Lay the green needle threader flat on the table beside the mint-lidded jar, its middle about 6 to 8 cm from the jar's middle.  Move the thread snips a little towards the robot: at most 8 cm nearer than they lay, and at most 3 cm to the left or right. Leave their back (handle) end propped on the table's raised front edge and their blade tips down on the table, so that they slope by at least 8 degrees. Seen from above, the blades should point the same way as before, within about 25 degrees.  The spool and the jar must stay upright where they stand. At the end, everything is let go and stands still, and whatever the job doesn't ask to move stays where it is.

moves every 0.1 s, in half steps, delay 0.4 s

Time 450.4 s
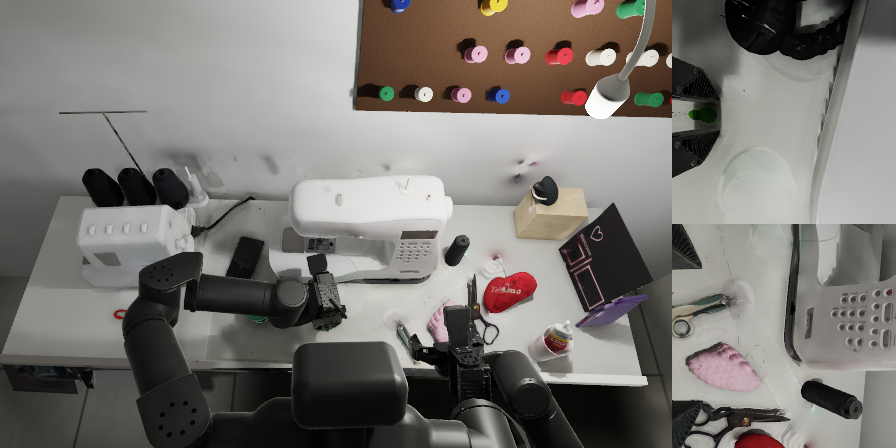C563 R568767319497582557600497510108e618735228 L503806333501600500597499523026e421717320

L498504498498500500494
L498492498
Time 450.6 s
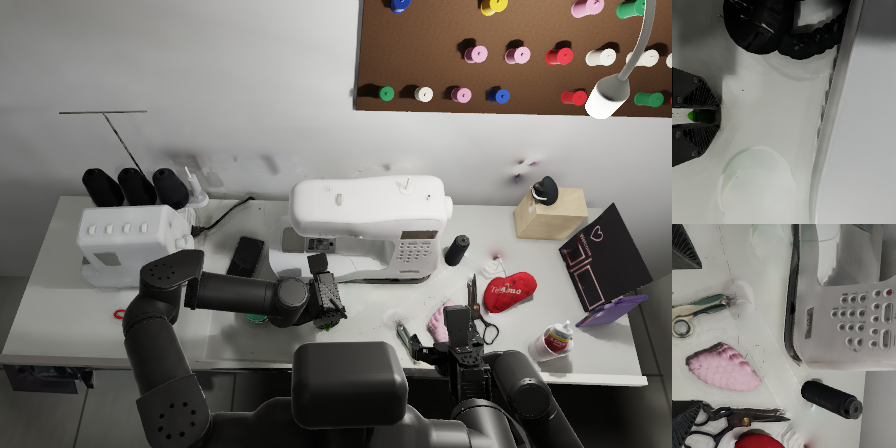C563 R568767319497582557600497510108e618735228 L503806333500600501597500522015e422716321

L498478498
L498458500
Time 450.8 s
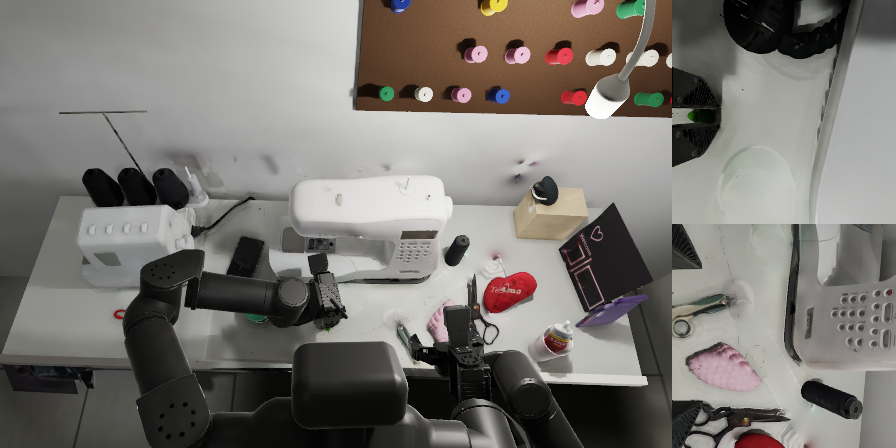C563 R568767319497582557600497510108e618735228 L503806333500600501597500522015e422716321

L500444506
L502462506e497472508
